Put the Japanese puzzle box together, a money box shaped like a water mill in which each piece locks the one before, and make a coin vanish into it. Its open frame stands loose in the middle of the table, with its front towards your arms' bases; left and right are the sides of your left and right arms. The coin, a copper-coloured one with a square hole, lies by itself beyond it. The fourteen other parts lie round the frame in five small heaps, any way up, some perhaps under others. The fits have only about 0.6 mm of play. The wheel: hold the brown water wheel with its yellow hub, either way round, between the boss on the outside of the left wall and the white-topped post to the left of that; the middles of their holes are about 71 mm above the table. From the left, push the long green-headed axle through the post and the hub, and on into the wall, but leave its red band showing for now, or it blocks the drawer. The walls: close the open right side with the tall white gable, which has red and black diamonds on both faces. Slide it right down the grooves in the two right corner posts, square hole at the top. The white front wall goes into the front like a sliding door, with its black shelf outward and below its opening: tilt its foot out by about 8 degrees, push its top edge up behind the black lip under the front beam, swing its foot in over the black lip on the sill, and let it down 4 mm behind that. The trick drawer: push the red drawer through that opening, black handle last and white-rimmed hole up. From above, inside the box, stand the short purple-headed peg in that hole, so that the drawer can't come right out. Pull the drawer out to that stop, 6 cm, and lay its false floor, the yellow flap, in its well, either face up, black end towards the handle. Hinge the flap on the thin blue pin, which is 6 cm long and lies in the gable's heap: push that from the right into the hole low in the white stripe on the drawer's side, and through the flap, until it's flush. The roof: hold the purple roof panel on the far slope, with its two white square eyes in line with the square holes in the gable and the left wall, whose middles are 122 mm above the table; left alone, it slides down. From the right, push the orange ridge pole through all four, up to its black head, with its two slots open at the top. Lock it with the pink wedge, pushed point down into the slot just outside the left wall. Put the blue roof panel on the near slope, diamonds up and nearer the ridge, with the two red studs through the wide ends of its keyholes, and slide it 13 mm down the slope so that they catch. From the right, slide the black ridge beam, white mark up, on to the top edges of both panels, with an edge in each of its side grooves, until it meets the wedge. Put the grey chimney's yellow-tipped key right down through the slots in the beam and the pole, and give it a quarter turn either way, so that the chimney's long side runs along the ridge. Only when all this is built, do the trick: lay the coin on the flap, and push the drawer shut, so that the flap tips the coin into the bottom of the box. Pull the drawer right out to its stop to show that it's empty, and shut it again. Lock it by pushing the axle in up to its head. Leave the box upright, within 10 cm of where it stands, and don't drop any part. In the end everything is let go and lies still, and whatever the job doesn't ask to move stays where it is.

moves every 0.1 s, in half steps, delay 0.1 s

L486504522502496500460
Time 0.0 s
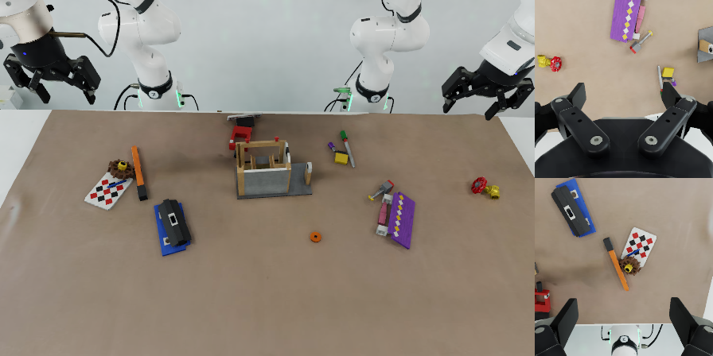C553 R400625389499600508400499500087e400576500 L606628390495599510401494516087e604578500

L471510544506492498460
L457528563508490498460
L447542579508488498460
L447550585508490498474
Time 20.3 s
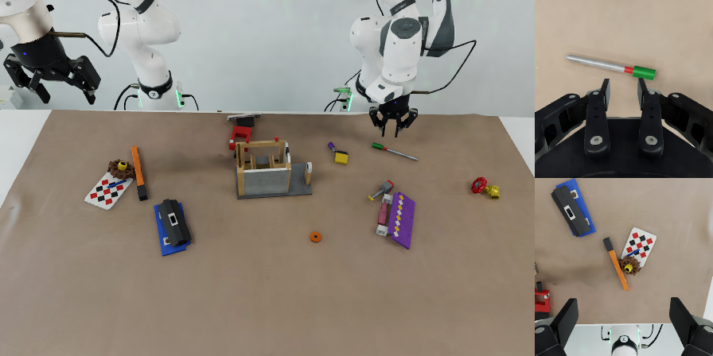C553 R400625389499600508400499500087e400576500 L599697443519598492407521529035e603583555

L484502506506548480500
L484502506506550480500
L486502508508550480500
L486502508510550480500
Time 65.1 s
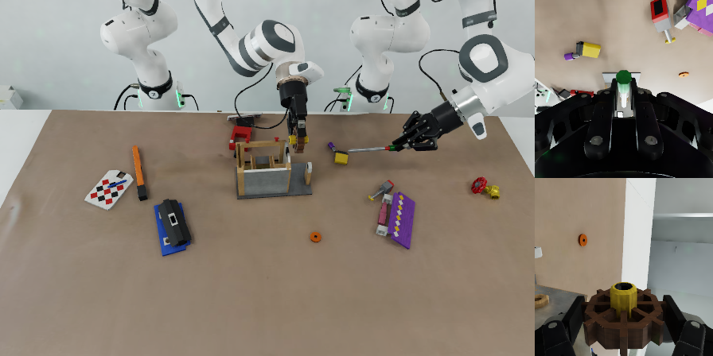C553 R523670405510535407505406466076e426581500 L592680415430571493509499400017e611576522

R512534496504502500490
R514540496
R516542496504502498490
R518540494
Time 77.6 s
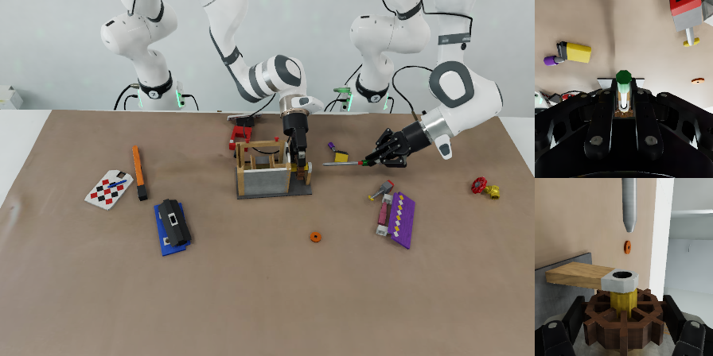C553 R527698404508538408503407462076e439591487 L575695413427568494508501400016e608576510

L474508504
L480508504
L488506506
L492506506
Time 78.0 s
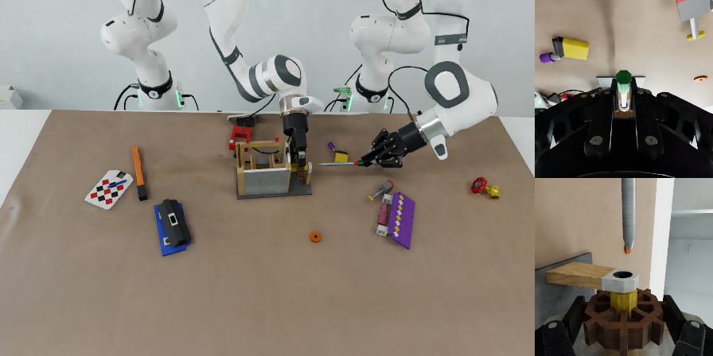C553 R527698405508538408503407462076e439591487 L573695413427568494508500400016e607576510

L494506506
L494506506
L494506506
L496504506
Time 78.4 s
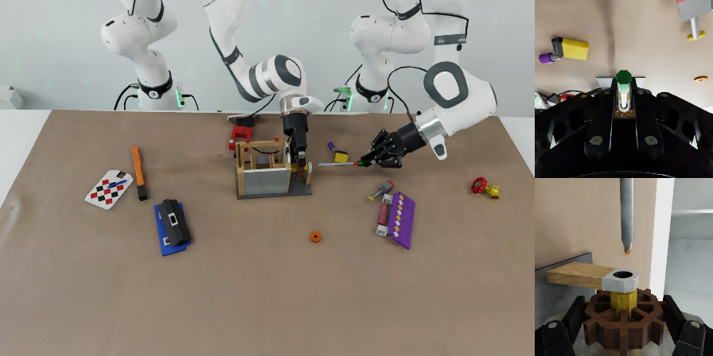C553 R527698405508538408503408462076e439591487 L572696413427568494508500400016e607576510

L498500506
L500496504
L502494502
L502492502
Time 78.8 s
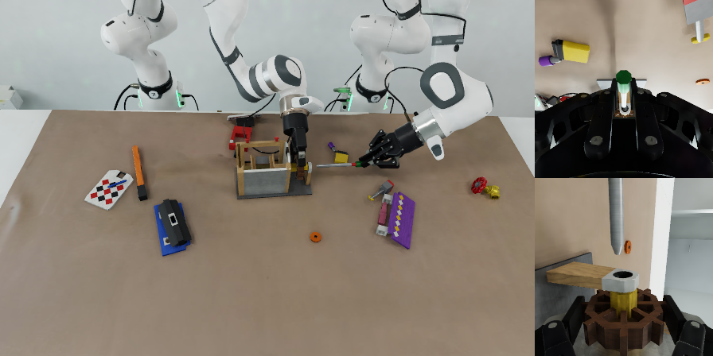C553 R527698405508538408503408462076e439591487 L572697414428569494509500400016e607576510

L502492502
L500492502
L498494502
L498496502
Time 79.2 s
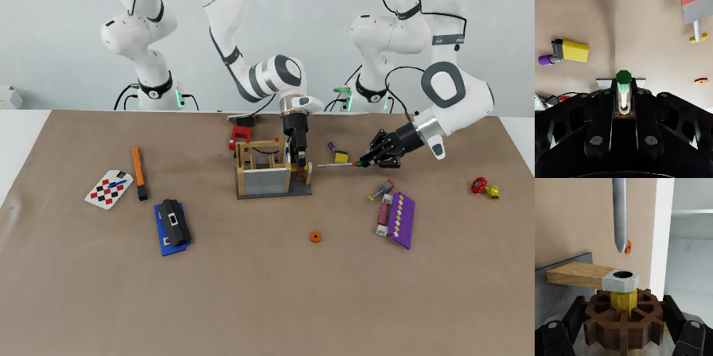C553 R527698405508538408503408462076e439591487 L572696414427568493509499400016e607576510

hold
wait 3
L496502498
L492500498
L492500498
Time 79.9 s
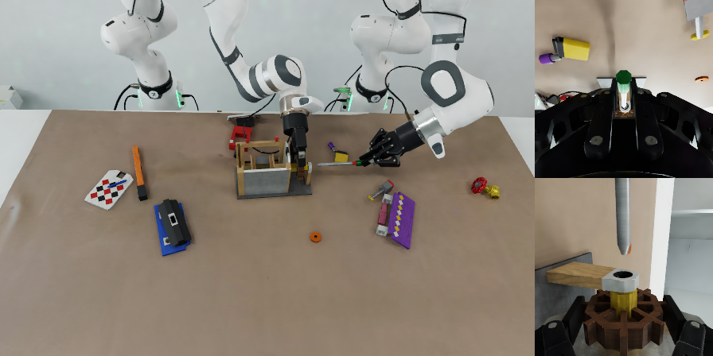C553 R526698405508538408503408462076e439591487 L571695414427568493509499400016e608576511

L494500496
L496500496
L498500496
L498502496
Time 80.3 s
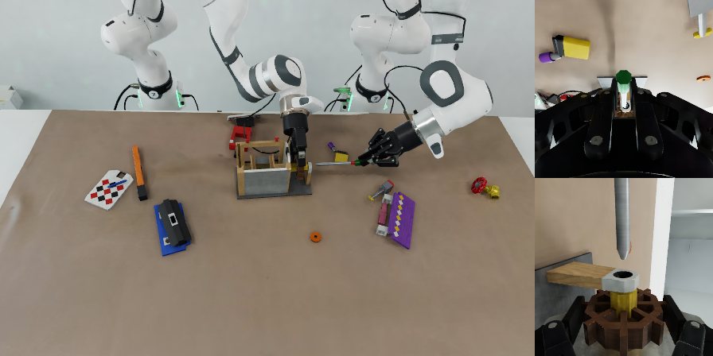C553 R526698405508538408503408462076e439591487 L571695414427568493509500400016e607576511

L498502496
L498502496
hold
L494502498500500502490
L490502496
L490502498
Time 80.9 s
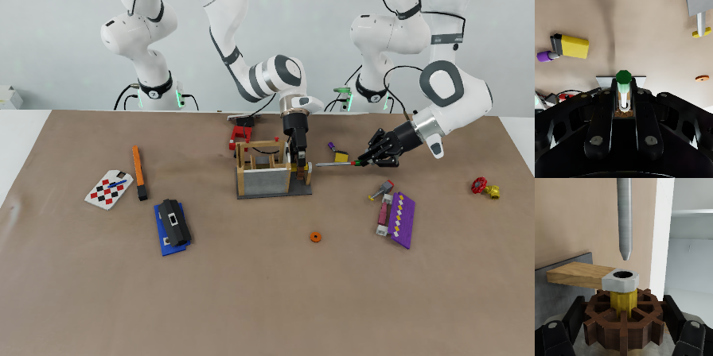C553 R526698405508538408503408462076e439591487 L570695413427568493510500400016e607576511

L494504498
L496504500
L498504498
L498504498
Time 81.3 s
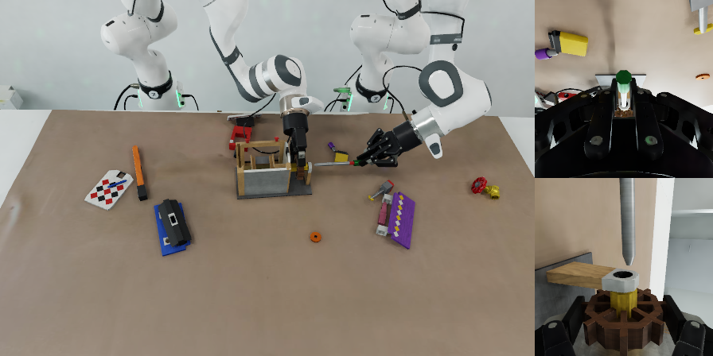C553 R526698405508538408503408462076e439591487 L569695413426567493509500400016e607576511

L498504498
L498504498
L500504498
L502506498
L504506498
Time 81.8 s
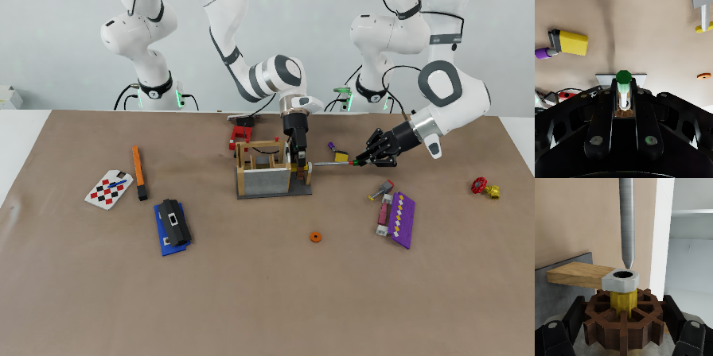C553 R526698405508538408503408462076e439591487 L569695414426567493509500400016e607576511

L504506498
L504504498
L502504498
L502502498
L502500496
L502500496
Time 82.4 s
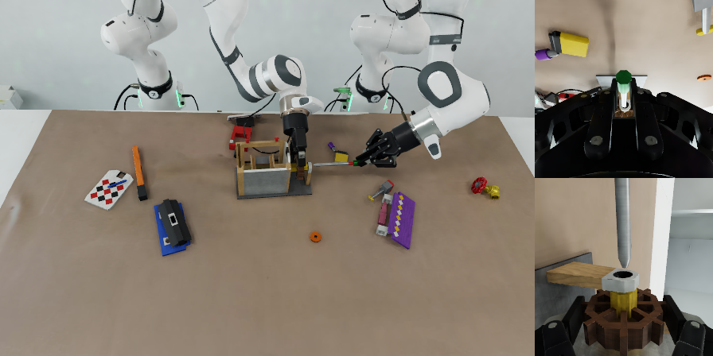C553 R526698405508538408503408462076e439591487 L569696414427568493509500400016e607576510

L502498496
L502498496
hold
hold
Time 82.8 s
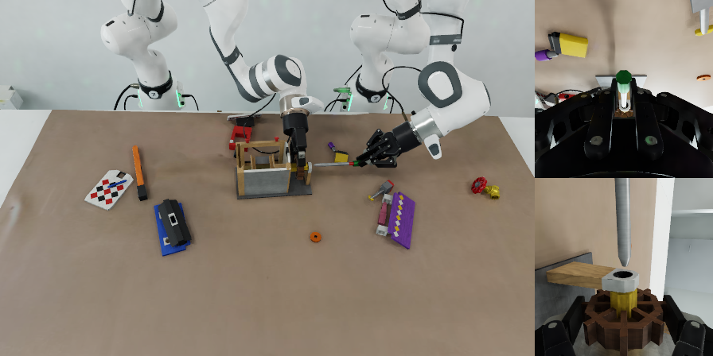C553 R526698405508538408503408462076e439591487 L569696413427568493509500400016e607576510

hold
L494500500
L490500500
L490500502
L494500502
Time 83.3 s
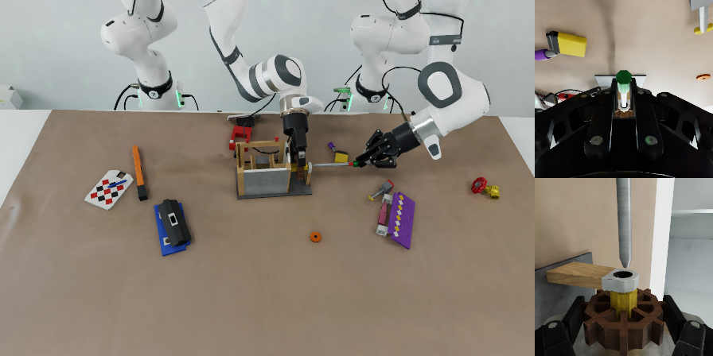C553 R526698405508538408503408462076e439591487 L568696413427567493509500400016e607576510

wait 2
L494500500
L490500500
L486500500
L484500498
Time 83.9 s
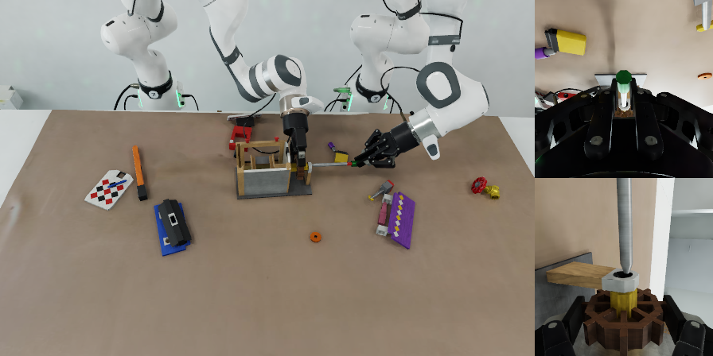C553 R526698405508538408503408462076e439591487 L568695413426567493509500400016e607576510

L484502498
L484502498
L486500500
L488500500
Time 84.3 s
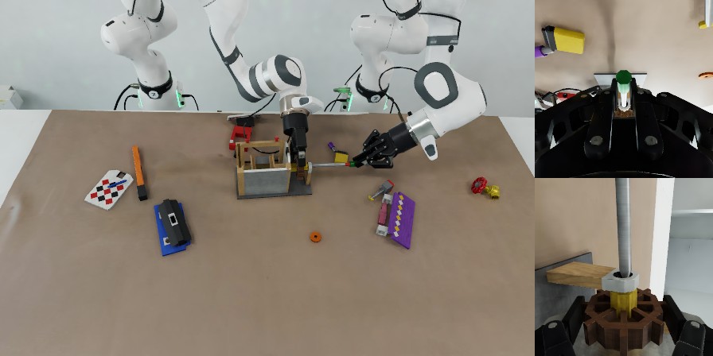C553 R526698405508538408503408462076e439591487 L566696413426567493509499400016e606576509

L490498500
L492498500
L492498500
L492498500
L492498500
L494498500
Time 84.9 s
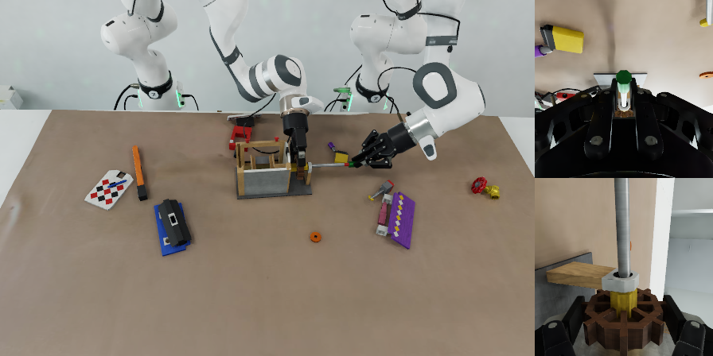C553 R526698405508538408503408462076e439591487 L565696413427568493509499400017e606576509

L496498502
hold
hold
hold
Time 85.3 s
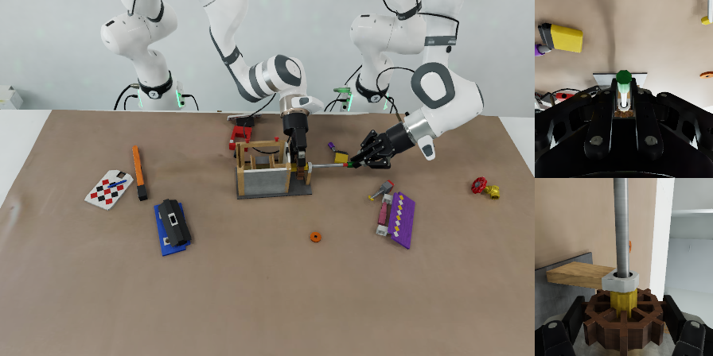C553 R526698405508538408503408462076e439591487 L565696413427568493509499400017e606576509

hold
hold
hold
hold
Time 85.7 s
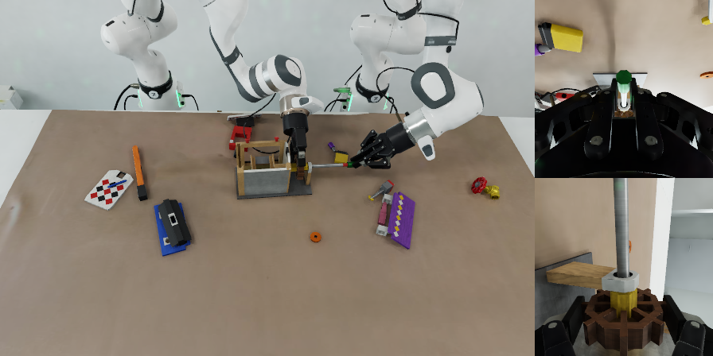C553 R526698405508538408503408462076e439591487 L565696413427568493509500400017e606576509

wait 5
L494498500
L486498500
L478498500
L470498498
L464498497
L464500495
L466502495
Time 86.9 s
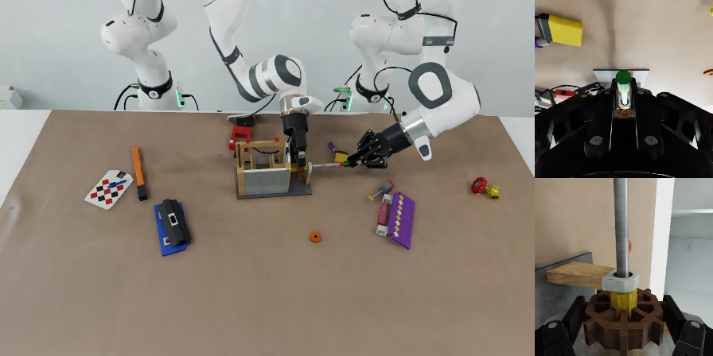C553 R526698405508538408503408462076e439591487 L561695413426567494509500400017e606576509

L468502494
L470504494
L470504494
L472506494
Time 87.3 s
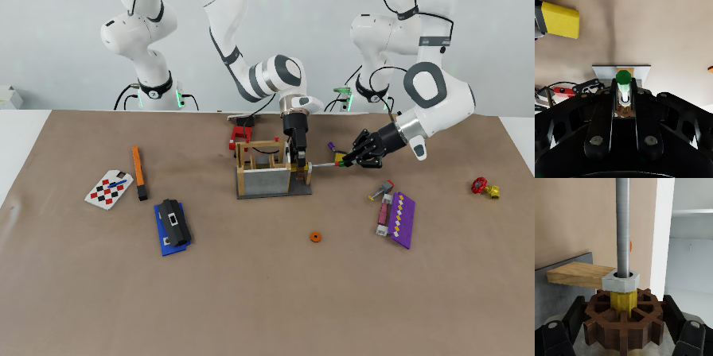C553 R526698405508538408503408462076e439591487 L558695413426567494509500400017e605576509

L472506494
L472506494
L472506494
L472506494
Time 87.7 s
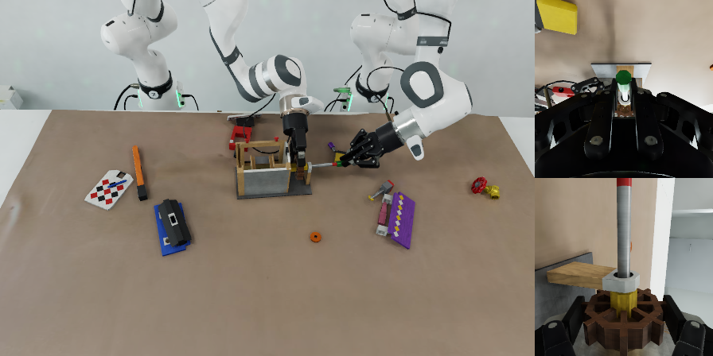C553 R526698405508538408503408462076e439591487 L557695412426567494509500400017e605576509

L474506494
L476506496
L478506496
L480506496
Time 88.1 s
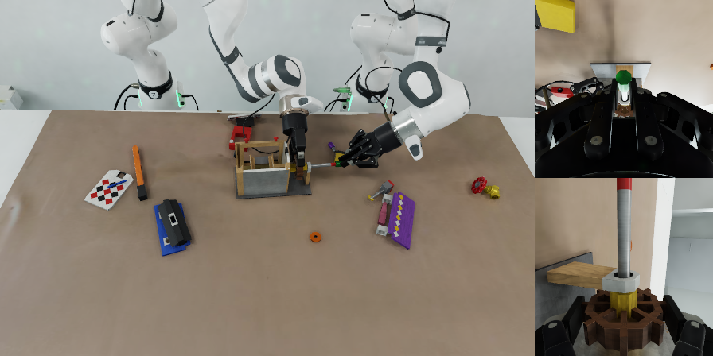C553 R526698405508538408503408462076e439591487 L555695412426567493509500400017e605576509

L484506496
L484506496
L484506496
L484506496
L484506496
L486506498
L486506498
L486506498
L486506498
L486506498
L488506498
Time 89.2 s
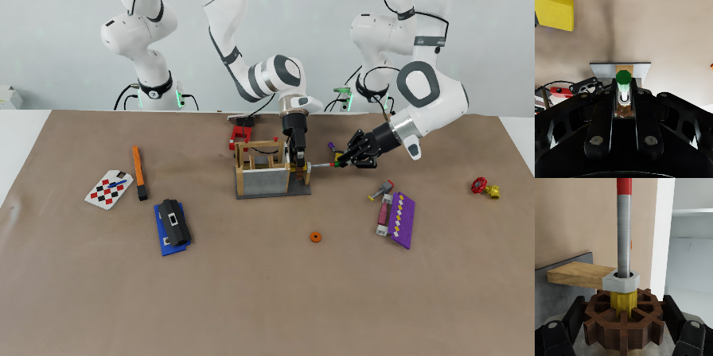C553 R526698405508538408503408462076e439591487 L555695412426567493509499400017e605576509

L488506498
L488506498
L490506498
L490506498
L490506498
L490506498
L492506498
L494506498
L494506498
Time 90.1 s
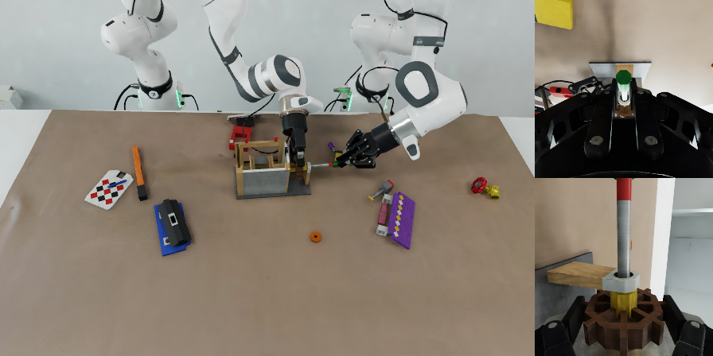C553 R526698405508538408503408462076e439591487 L554695412426567493509499400016e604576509

L496506498
L496504498
L498504498
L498504498
L500504498
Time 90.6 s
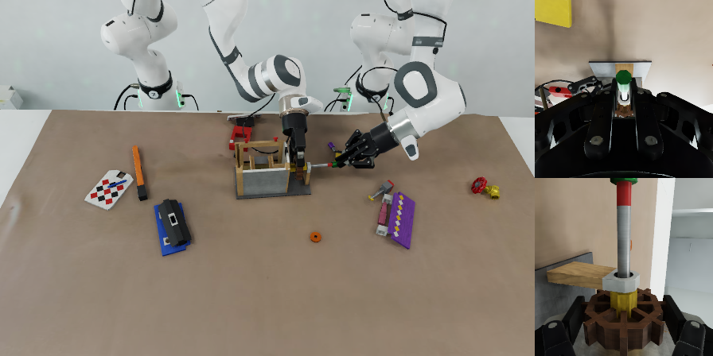C553 R526698405508538408503408462076e439591487 L553695412426567493509500400016e604576509

L502504500
L504504500
L506504500
L508504500
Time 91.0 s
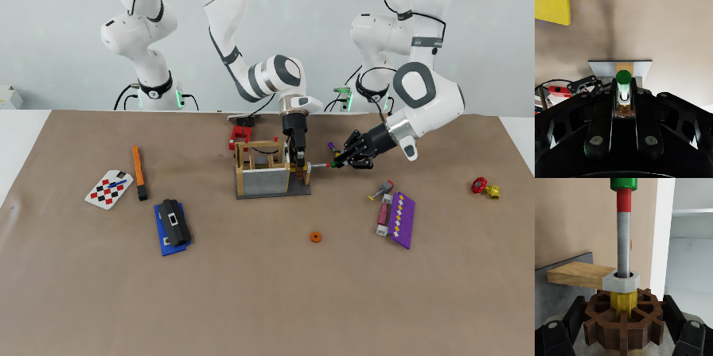C553 R526698405508538408503408462076e439591487 L552695412426567493509500400016e604576508

L508504500
R500500500 L510502500
R498500500 L512500502
R498500500500500500514 L510500502
R498500500500500500512 L510500502
R498500500500500500512 L510500502
R498502500500500500507 L510500502
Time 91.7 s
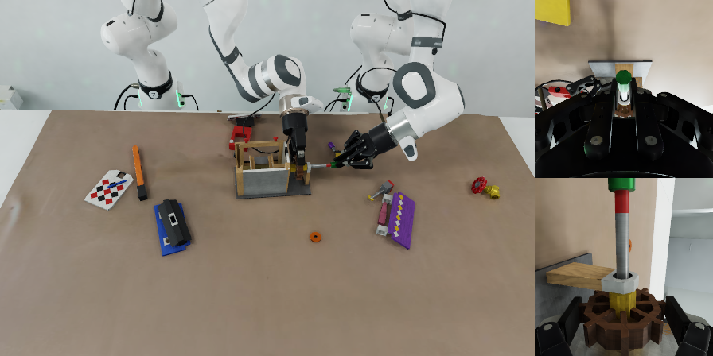C553 R527698404508538408503408462088e439591487 L552695412426567493509500400016e604576508

R492506502 L510498502
R490508502 L510498502
R490508502 L510498502
R490508502 L510498502
R490508502 L510498502
R492508502 L510498502
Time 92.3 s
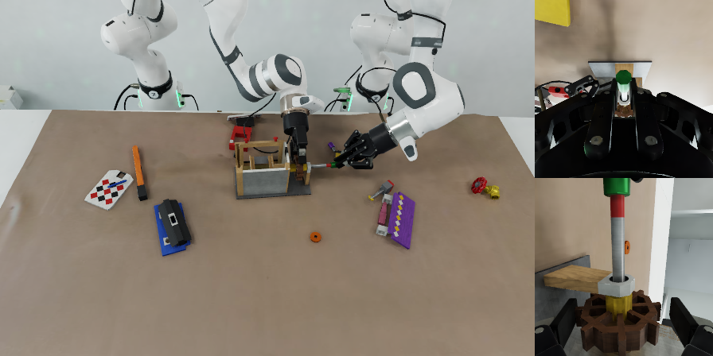C553 R526698405508538408503408462088e439591487 L552695412426567493509500400016e604576508

R494504500 L510498502
R496502498 L508498502
L502498504
L500496504
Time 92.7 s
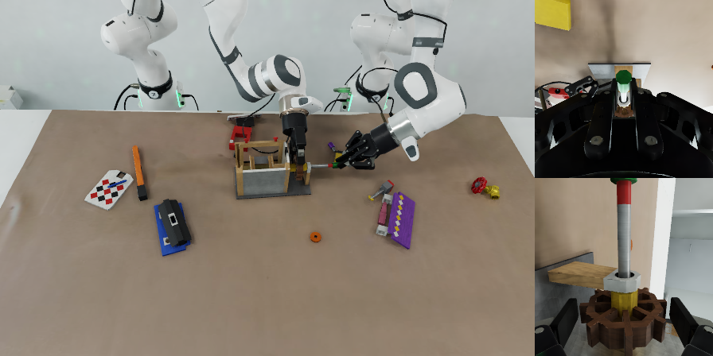C553 R526699405508538408504408462088e439591487 L554696412427568493509500400017e604576508

L500496504
L500496504
L500496504
L498496504
L498496502
L496496502
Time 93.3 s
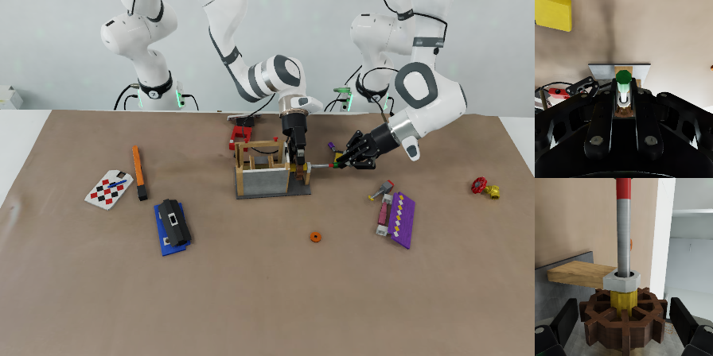C553 R526699405508538408504408462088e439591487 L554696412427568493509500400017e604576508

L496496502
L494498502
L494498502
L494498502
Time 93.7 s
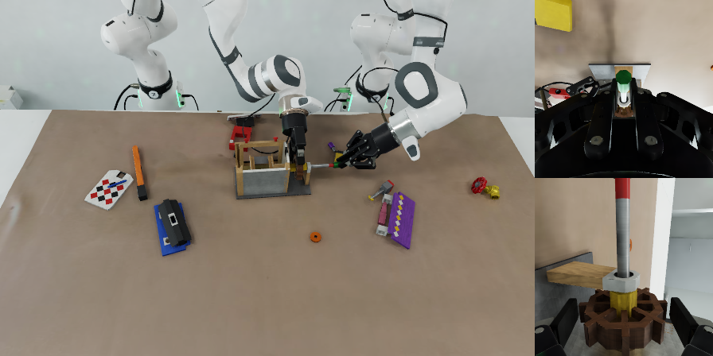C553 R526699405508538408503408462088e439591487 L554695412427568493509499400016e604576509

L494498502
L494498502
L494498502
L494498502
L494498502
L496498502
L496498502
L496498502
L496498502
L496498502
L496498502
L496498502
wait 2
L492502500500500502490
L486502500500500504490
L482502500
L478502498500500506490
L478504496
L480506496
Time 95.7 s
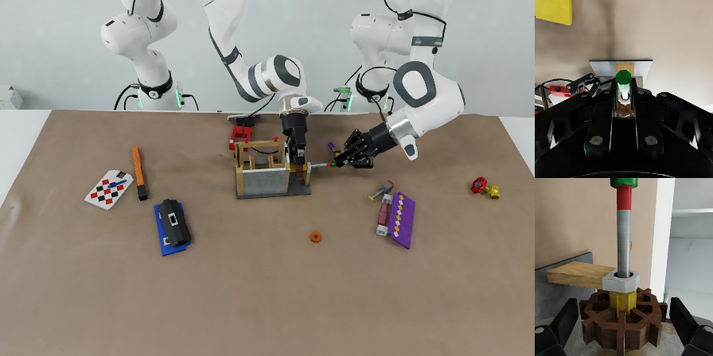C553 R526699405508538408503408462088e439591487 L552695412426567493509500400017e604576509

L480506494
L476508494
L476508494
L474508492
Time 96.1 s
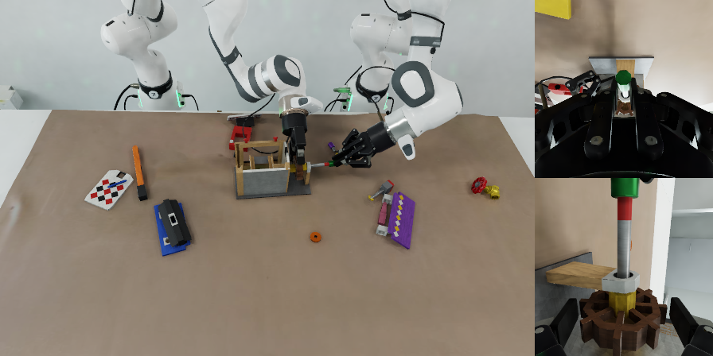C553 R526699405508538408503408462088e439591487 L550694412425566493509500400017e604576509

L472508492
L470508490
L500500500
L500500500
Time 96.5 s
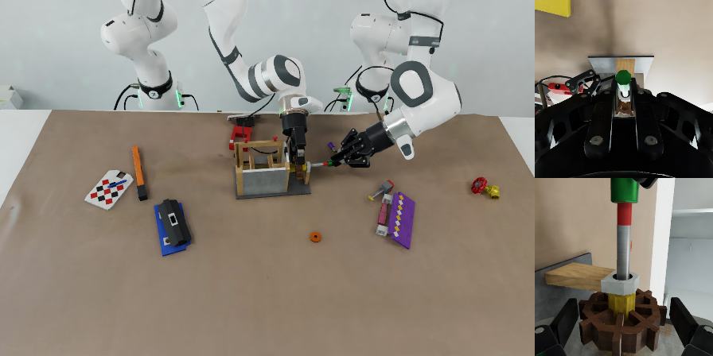C553 R526699405508538408503408462088e439591487 L550694412425566493509500400017e604576509

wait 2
L500504498
L500508496
L500512494
L498516492
L492516492
L488516490
L484516490
L478516490
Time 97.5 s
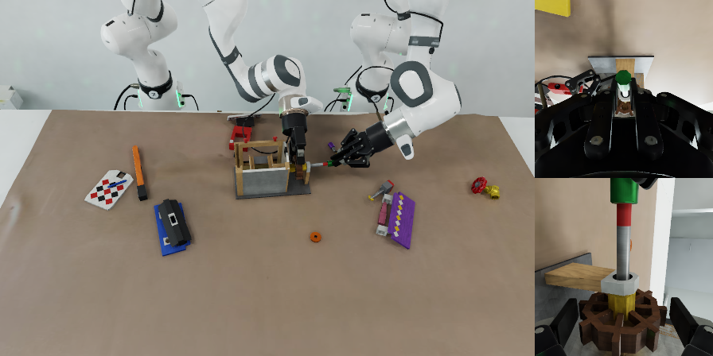C553 R526699405508538408503408462088e439591487 L550694413425566493509500400017e604576509

L474516490
L470516488
L464514487
L460514487
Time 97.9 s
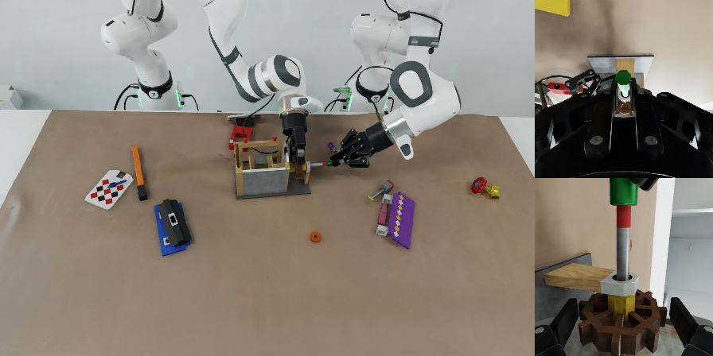C553 R526699405508538408503408462088e439591487 L549694413425566493509499400017e604576509

L462514487
L460512485
L458510485
L500500500
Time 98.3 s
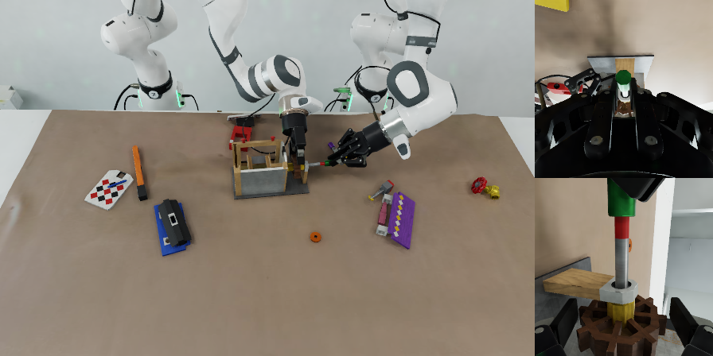C553 R526699405508538408503408462088e439591487 L548695413425566493509499400017e603576509

L500500500
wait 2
L502504498
L502508496500496500490
L500512496
L500516494502494502490
L494516492
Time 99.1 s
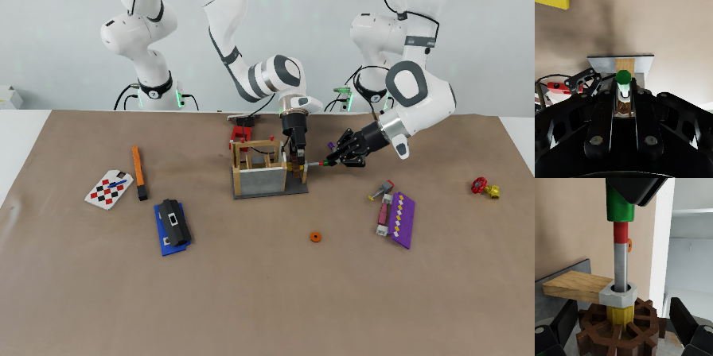C553 R526699405508538408503408462088e439591487 L547695413425565493509500400017e603576509

L490516492
L488516490
L482516490
L478514490
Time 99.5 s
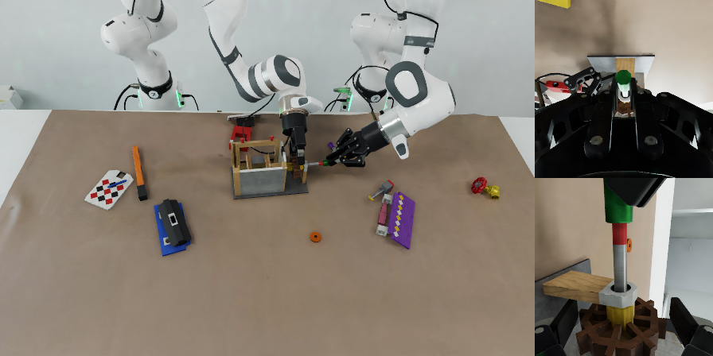C553 R526699405508538408503408462088e439591487 L547695413424565492510500401017e603576509

L474514488
L468514488
L464514487
L460510487
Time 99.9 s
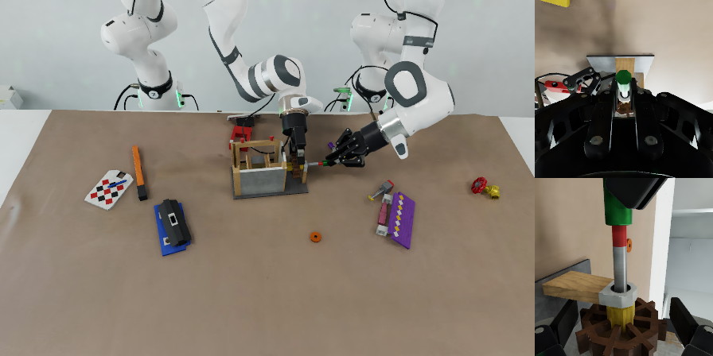C553 R526699405508538408503408462088e439591487 L546695413424565492511500401017e603576509

L460508485
L466508485
L468504484
L466502483
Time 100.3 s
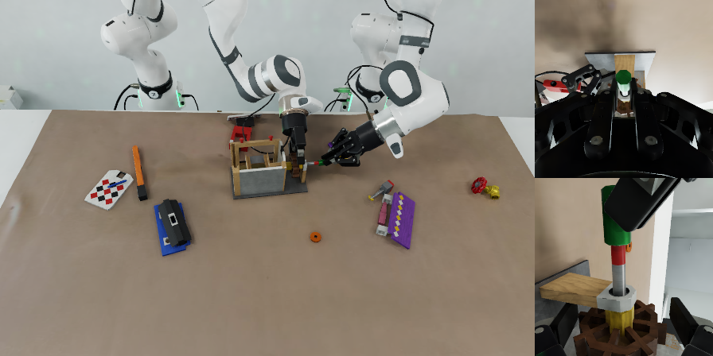C553 R526699405508538408503408462088e439591487 L543695414425565491511499401017e602576509

L464502483
L466502483
L470502482
L474502482
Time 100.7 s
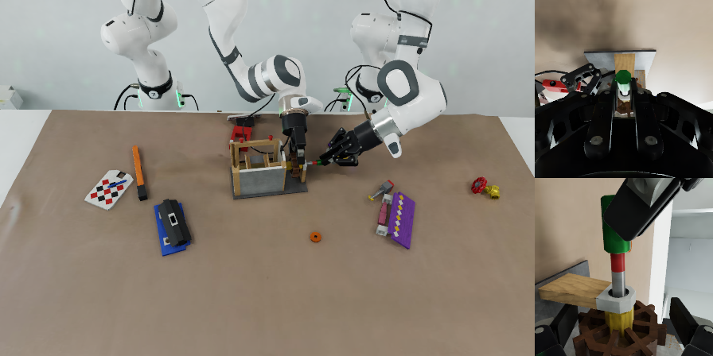C553 R526699405508538408503408462088e439591487 L542695414425565491511499401017e602576509

L474502482
L474502482
L474502482
L474502482
L474502482
L478504484
L482506484
L486508484
L490512486502496500490
L494514486
L498516486
L496518486
L492518486
L488518484
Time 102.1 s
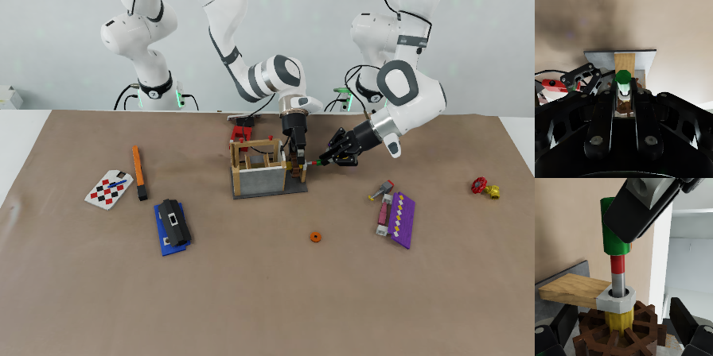C553 R526699405508538408503408462088e439591487 L542695414425565491511499401017e602576509

L482518484
L480518484
L476518482
L472516482
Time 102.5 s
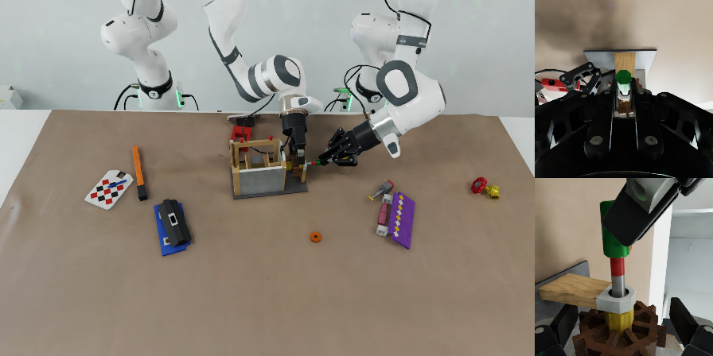C553 R526699405508538408503408462088e439591487 L541695414424565491512500401017e602576509

L468516482
L468510482
L470506482
L474502482
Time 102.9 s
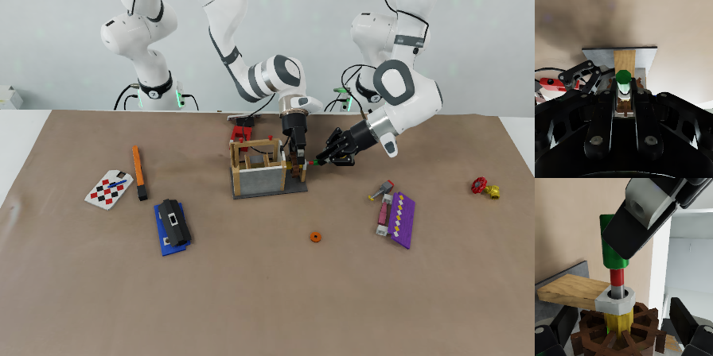C553 R526699405508538408503408462088e439591487 L539695414425565491512499401017e602576509

L476504482
L478504482
L478504482
L478504482
L478504482
L478504482
L480504482
